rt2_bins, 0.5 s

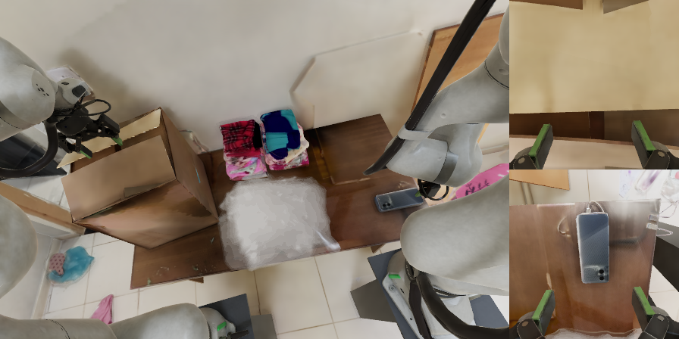R 260 -449 166, 0 0 -100, -99 11 0, 90. L 528 433 463, -2 0 -100, 11 -99 -1, 90. Camera -8 2 1003, 51 4 -86, -24 -95 -18

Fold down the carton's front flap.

0 128 128 128 128 128 128 3 119 127 114 128 128 128 1
